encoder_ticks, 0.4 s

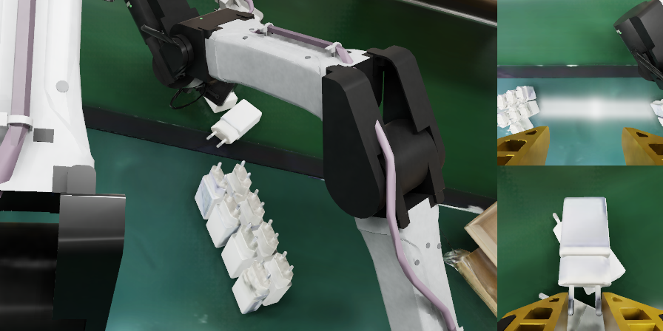R joints 42 140 108 -35 48 61, 481 58 39, 69 -37 -62, -48 -88 -1, 21. L joints 12 78 98 -83 6 10, 281 249 308, 48 0 -88, 0 -100 0, 47. Camera -173 159 704, 58 -18 -79, 6 -96 27
2528,3641,3281,1648,2597,2737,21,2180,2930,3163,1106,2113,2167,47

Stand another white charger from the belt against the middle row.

2525,3599,3343,1554,2581,2751,0,2180,2930,3163,1106,2113,2167,48
